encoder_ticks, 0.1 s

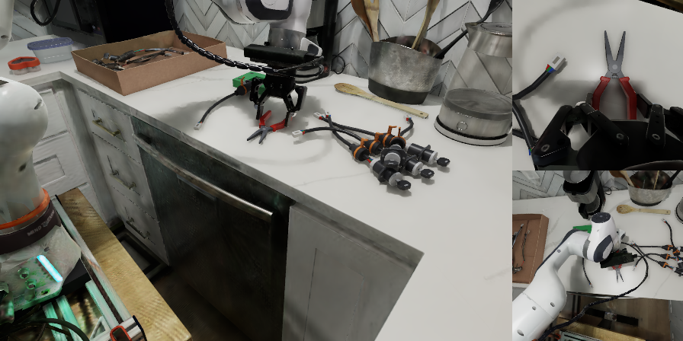R joints 37 33 -48 -100 16 107 -37, 567 -69 8, -33 -11 -94, -35 94 1, 71. Camera 37 -607 392, 54 61 -58, 75 -67 -2
2469,2425,1501,907,2224,3260,1624,71

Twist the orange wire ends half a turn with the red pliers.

2472,2422,1499,902,2224,3267,1625,62
